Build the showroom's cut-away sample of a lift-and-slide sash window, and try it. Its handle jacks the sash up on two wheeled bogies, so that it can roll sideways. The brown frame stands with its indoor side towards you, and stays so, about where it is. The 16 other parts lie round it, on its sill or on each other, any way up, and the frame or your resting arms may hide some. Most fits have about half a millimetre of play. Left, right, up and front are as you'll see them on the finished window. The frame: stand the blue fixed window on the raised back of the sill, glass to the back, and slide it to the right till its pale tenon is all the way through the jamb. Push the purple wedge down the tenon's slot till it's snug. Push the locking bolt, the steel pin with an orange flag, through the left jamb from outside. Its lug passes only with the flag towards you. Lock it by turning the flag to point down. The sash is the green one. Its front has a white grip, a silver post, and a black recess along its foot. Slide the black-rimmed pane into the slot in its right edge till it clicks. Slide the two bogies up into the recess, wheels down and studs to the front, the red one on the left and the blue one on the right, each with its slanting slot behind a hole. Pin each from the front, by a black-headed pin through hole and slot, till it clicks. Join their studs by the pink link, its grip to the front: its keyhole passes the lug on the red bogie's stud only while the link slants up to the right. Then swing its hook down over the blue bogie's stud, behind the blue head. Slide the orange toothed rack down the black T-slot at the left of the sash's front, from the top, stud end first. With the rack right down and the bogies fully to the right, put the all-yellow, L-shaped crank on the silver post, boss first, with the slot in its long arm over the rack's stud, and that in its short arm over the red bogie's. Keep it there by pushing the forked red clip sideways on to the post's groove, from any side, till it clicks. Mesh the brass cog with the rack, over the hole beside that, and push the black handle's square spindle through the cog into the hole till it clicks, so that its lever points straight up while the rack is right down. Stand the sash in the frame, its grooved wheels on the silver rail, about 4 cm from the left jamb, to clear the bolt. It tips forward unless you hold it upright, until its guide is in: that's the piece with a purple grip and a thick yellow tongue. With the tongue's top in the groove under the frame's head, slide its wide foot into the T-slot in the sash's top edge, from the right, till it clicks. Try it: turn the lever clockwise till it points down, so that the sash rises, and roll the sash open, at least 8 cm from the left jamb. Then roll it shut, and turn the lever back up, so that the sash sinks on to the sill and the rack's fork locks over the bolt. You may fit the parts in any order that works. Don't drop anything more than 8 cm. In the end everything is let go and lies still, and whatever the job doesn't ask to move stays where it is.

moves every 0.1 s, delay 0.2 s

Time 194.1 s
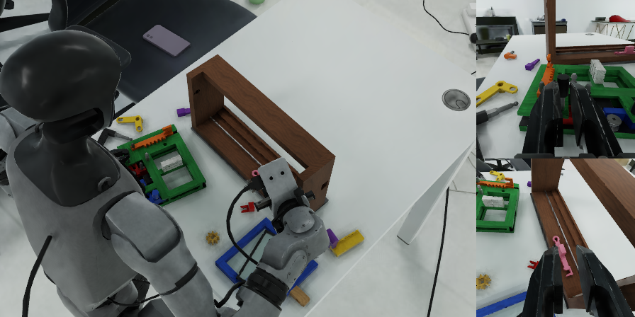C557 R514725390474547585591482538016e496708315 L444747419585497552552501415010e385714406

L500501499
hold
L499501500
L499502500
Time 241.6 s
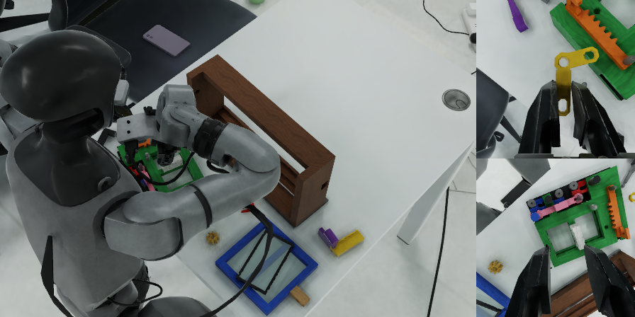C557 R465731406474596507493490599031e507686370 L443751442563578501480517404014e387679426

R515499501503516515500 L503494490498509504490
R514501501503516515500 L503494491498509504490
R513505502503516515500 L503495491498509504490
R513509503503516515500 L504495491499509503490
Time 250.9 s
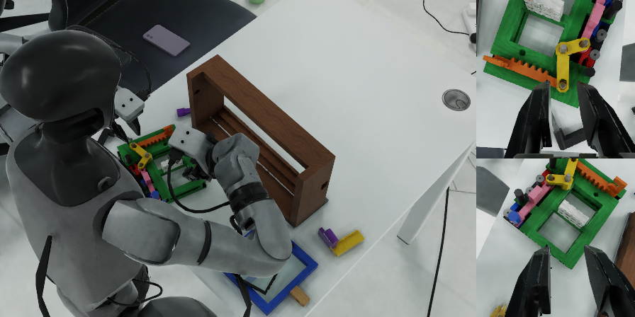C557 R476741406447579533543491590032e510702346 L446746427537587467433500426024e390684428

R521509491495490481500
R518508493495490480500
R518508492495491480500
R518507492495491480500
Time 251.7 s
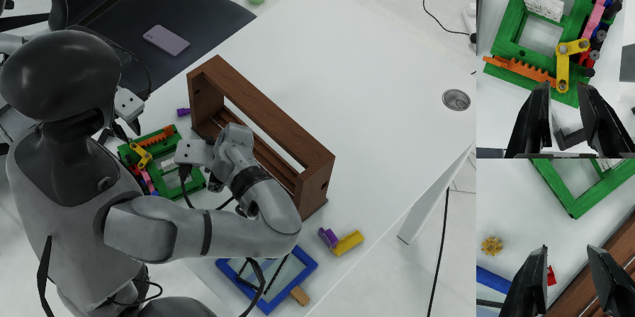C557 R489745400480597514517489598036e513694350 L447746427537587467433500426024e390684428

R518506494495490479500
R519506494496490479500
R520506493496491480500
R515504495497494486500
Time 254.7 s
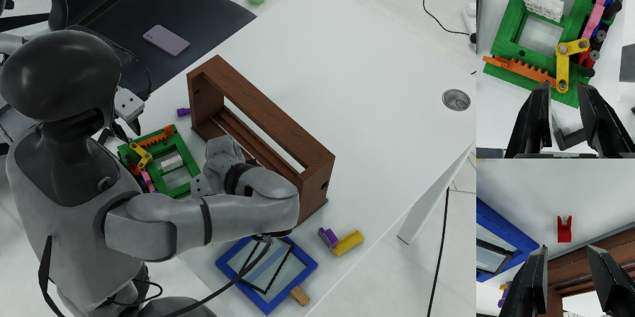C557 R506754394526596502489501599036e513689357 L447746427537587467433500426024e390684428

R502509500
R501506500
R501505499
R501506499
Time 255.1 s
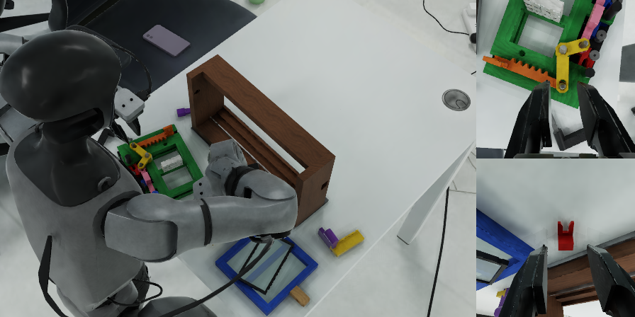C557 R507757394526596502489501599036e512691357 L447746427537587467433500426024e390684428

R501507499
R500506500
R500505500
R500504500
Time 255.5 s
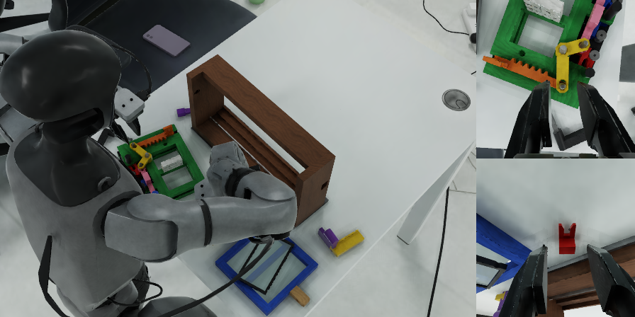C557 R507759394526596502489501599036e512691357 L447746427537587467433500426024e390684428

R500503499
R500503499
R499502499500499500464
R499502499500500500464
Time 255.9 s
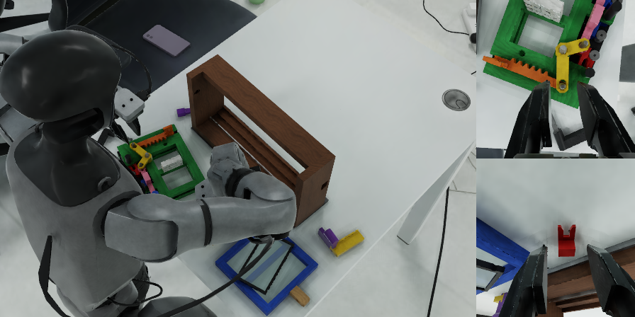C557 R507760395526596502489501599036e512692357 L447746427537587467433500426024e390684428

R499502499500500500478
R499501499500500500486
R499501499500500500486
R499501499500500501486
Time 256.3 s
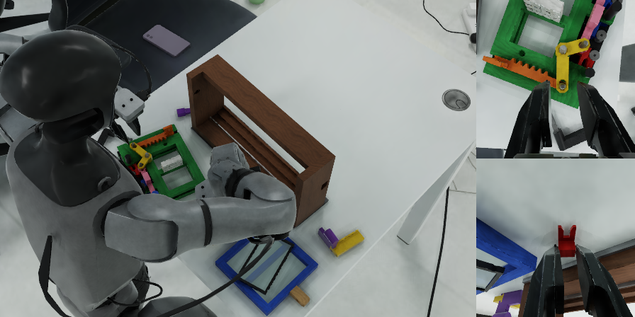C557 R507760394527596502489501599014e512692357 L447746427537587467433500426024e390684428

hold
hold
hold
hold
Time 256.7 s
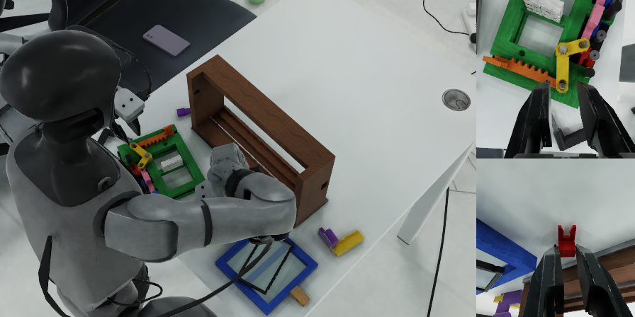C557 R507760394527596502489501599014e512692357 L447746427537587467433500426024e390684428

R499490499 L498493504497498501476
R499479499 L496487507494495501476
R495466502500497500490 L497487509490491501489
R493458506501495500490 L499490509488489500500
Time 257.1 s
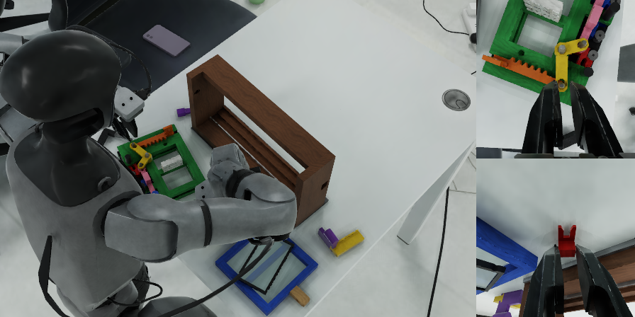C557 R507759394526597502488501599014e512691357 L446745427536587466434498425005e390683428

R492468504500496500490 L500495506491491500500
R488471505500490500490 L501497507490490500500
R485470508500484500490 L502498508488488501500
R481468511500479500490 L502500510485485501500
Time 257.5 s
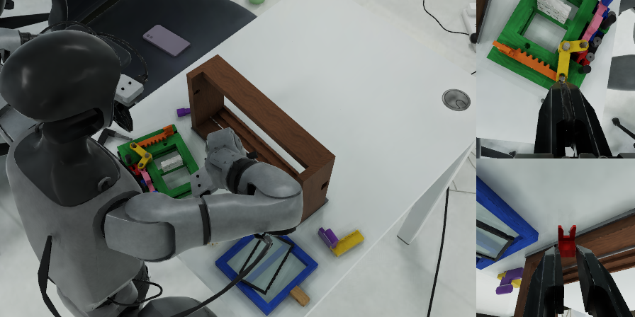C557 R505748395526596503483501598014e514684356 L445742429539583459443487419000e390683428

R480472510500478500490 L501501509485485502500
R479476510500478500490 L501503508484485502500
R479478510500477500490 L502504508484485502500
R479480511500478500490 L503506507485485502500
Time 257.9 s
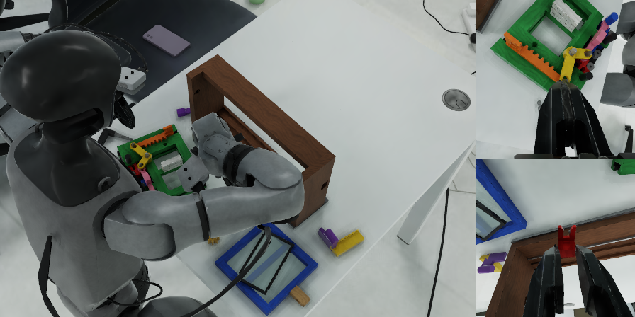C557 R499738399525596510460501591014e514679358 L446743431545576452457472414000e391687429

R478482511500477500490 L503507506487486502500
R478484512500478500490e493483512 L504508504487488501500
R479484512500478500490e492483512 L505509503488488501500
R480487511500479500490 L506511501490490501500
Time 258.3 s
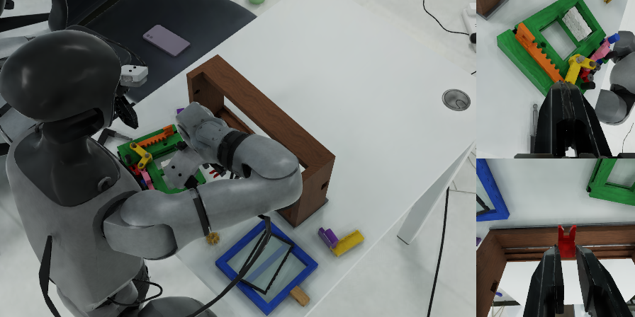C557 R491732402521597516435501576014e513674361 L448745432552568448472456415000e393691430

R480490510499479500490 L507513499492492501500
R479489512500478500490 L505509500496496501500
R479488514501478500490 L502504501
R480489513501479500490
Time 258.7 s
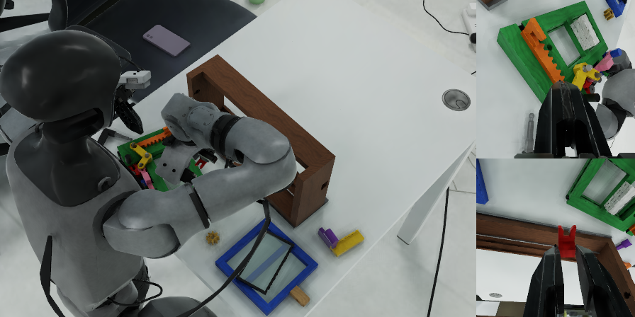C557 R483729406515597520417502556014e510670365 L450749432557562445482445419000e395696430

R480490514501479500490
R480491514501479499490
R480492515502478499490
R481493515502478499490
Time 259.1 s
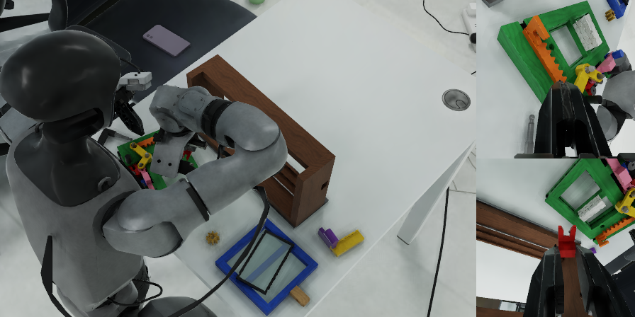C557 R475727410509597522405501531014e507669370 L450750432557562445483444419000e395697430

R481493515502479500490
R481494515502479500490
R481495516502479499490
R482497516502479499490
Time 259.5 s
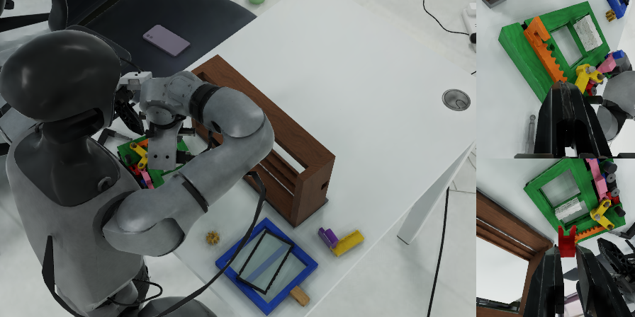C557 R468727413502597523400501507014e502668375 L450750432557562446483444419000e396697430

R482498516502479499490e483506514
R483500516502479500490e483508513
R482501516502479500490
R484505516502479499490
